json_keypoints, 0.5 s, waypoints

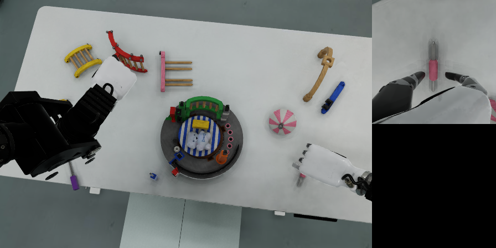R 315 -316 -14, 0 0 -100, 37 93 0, 32, tips -26 133 201, -32 181 214, -39 127 163, -60 130 156, -82 134 150. L 445 198 121, -1 14 -99, 93 -36 -6, 31, tips 28 113 189, 30 180 200, 37 127 148, 58 132 142, 80 136 135. Camera 184 -1 773, 29 4 -96, 9 -100 -1
{"right": {"points": [315.1, -315.2, 105.6, 305.4, -339.8, -14.3, 324.8, -291.6, -14.5], "thumb": [-25.6, 133.5, 201.5], "index": [-32.0, 181.3, 214.2], "middle": [-39.0, 127.4, 163.1], "ring": [-60.3, 130.3, 156.1], "little": [-81.6, 133.8, 150.4]}, "left": {"points": [446.4, 182.0, 239.7, 468.5, 189.1, 119.3, 421.1, 207.5, 122.4], "thumb": [28.0, 113.3, 189.3], "index": [30.0, 180.3, 199.9], "middle": [36.9, 127.0, 148.2], "ring": [58.4, 132.0, 141.5], "little": [79.6, 136.0, 134.9]}}

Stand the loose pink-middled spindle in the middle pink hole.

{"right": {"points": [316.0, -314.8, 92.7, 304.0, -342.1, -27.1, 326.3, -288.5, -27.5], "thumb": [-25.5, 133.6, 201.4], "index": [-32.0, 181.1, 214.2], "middle": [-38.9, 127.4, 163.0]}, "left": {"points": [446.4, 181.8, 239.9, 470.7, 188.2, 119.4, 419.3, 208.2, 122.7], "thumb": [28.0, 113.7, 189.3], "index": [30.1, 179.4, 199.9], "middle": [36.9, 127.0, 148.1]}}
